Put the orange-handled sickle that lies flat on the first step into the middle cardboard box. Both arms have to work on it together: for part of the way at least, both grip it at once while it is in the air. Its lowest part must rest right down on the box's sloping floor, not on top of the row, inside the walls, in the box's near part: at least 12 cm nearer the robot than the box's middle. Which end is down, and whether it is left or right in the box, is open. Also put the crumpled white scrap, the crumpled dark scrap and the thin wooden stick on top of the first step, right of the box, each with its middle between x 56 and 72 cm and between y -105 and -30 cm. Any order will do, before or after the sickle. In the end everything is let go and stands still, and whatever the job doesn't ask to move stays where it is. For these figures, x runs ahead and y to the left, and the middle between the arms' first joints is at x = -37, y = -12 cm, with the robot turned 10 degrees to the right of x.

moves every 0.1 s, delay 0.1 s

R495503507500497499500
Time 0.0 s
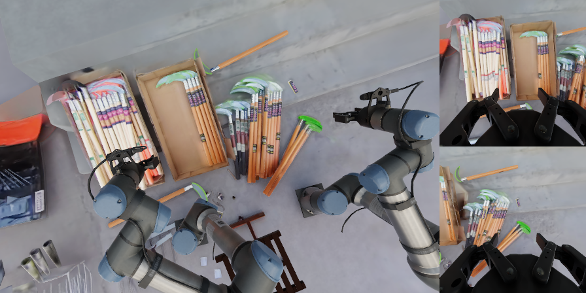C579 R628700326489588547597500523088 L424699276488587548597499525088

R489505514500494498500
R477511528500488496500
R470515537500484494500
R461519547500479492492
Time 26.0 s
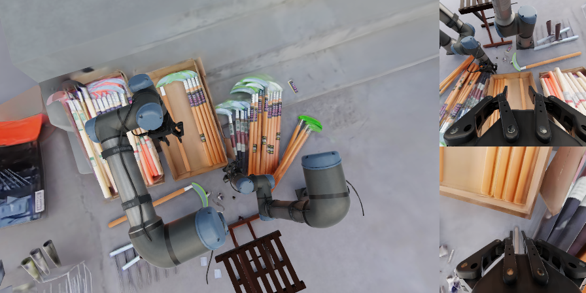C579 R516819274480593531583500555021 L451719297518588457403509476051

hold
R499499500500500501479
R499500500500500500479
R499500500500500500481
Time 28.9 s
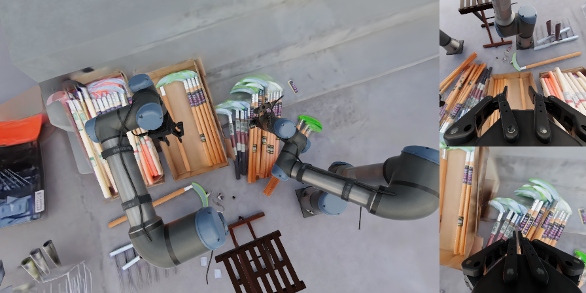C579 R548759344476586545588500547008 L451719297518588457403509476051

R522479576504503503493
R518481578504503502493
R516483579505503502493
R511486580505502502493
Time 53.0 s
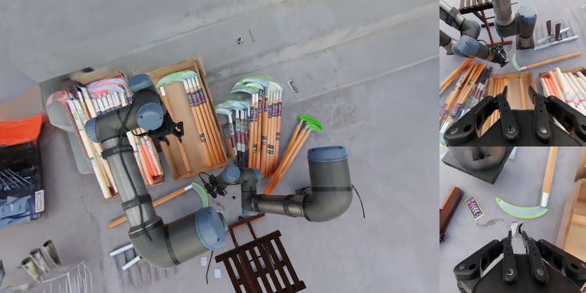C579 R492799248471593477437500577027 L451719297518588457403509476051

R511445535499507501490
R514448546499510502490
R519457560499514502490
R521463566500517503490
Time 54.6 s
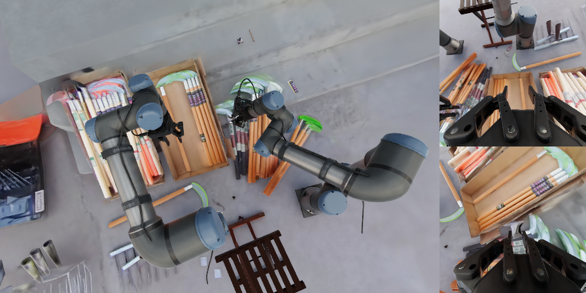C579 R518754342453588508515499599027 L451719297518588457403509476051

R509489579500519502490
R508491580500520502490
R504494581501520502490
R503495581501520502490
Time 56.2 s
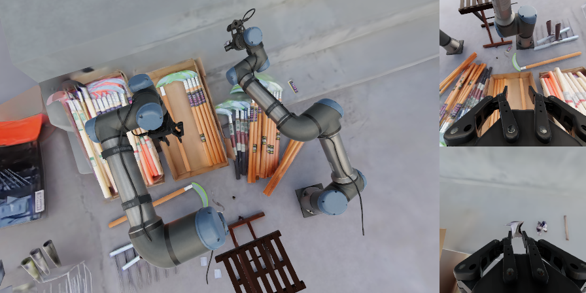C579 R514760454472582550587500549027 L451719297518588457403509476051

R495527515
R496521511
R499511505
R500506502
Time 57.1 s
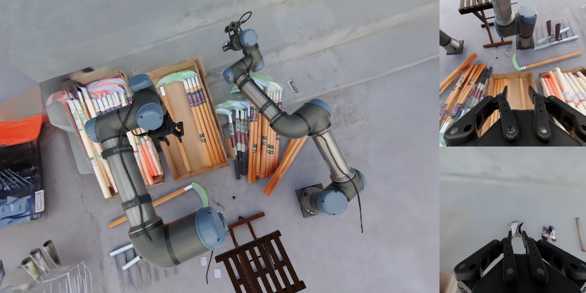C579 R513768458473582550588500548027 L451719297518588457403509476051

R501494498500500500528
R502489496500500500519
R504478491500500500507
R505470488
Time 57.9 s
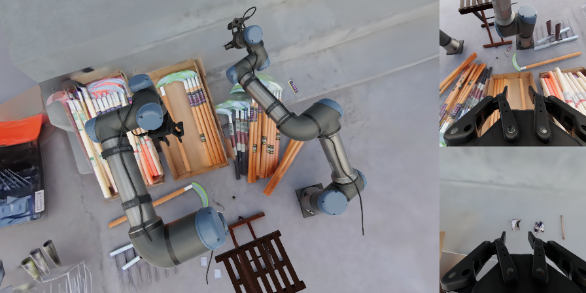C579 R517754450473582550588500548055 L451719297518588457403509476051

R514468467
R512473470
R509482478
R507485483
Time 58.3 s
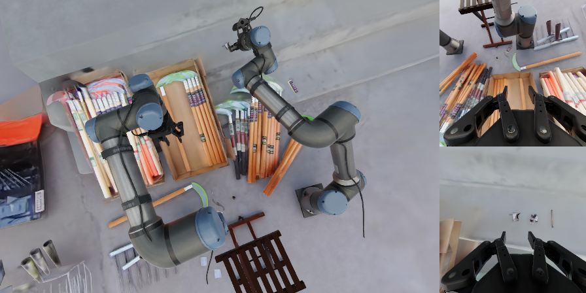C579 R522743439473582550588500548055 L451719297518588457403509476051

R503491492
R501494496
R500498499
R500498500
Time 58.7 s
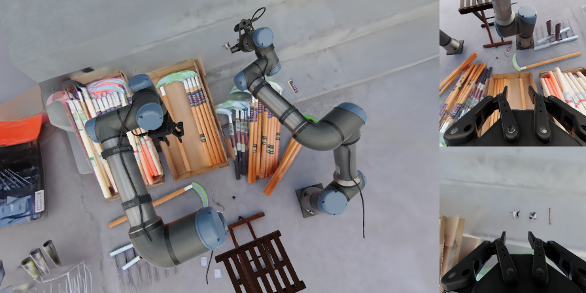C579 R523741436473582550588500548055 L451719297518588457403509476051

R500498500
R500498500
hold
hold
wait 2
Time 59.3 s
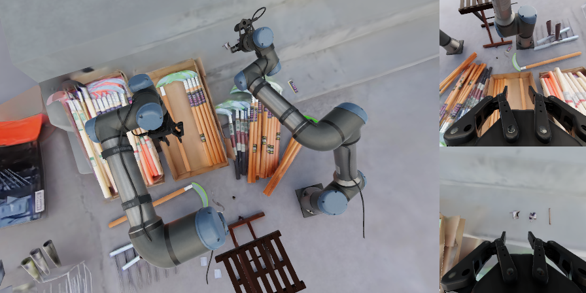C579 R523741436473582550588500548055 L451719297518588457403509476051

hold
hold
hold
hold
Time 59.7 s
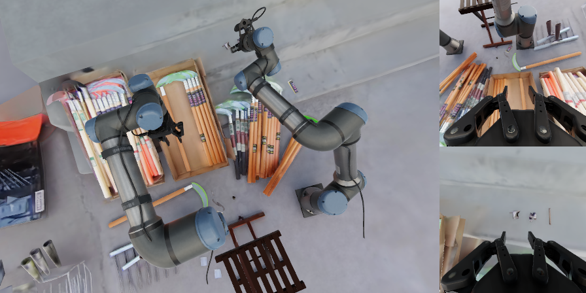C579 R523741436473582550588500548055 L451719297518588457403509476051

hold
hold
hold
hold
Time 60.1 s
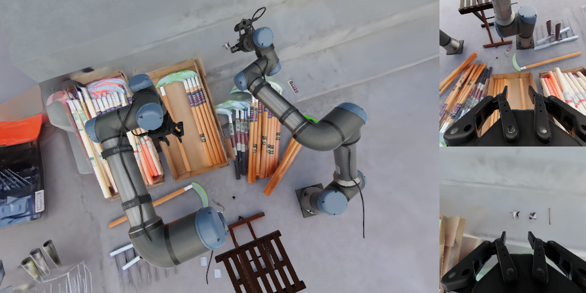C579 R523741436473582550588500548055 L451719297518588457403509476051

hold
hold
hold
hold
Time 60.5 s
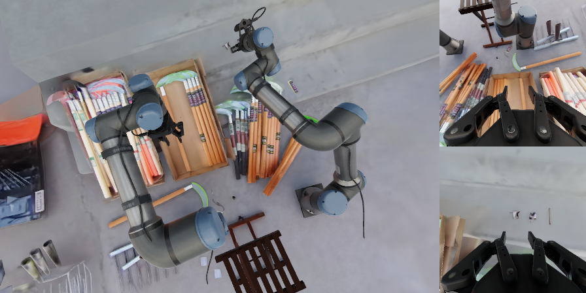C579 R523741436473582550588500548055 L451719297518588457403509476051

done
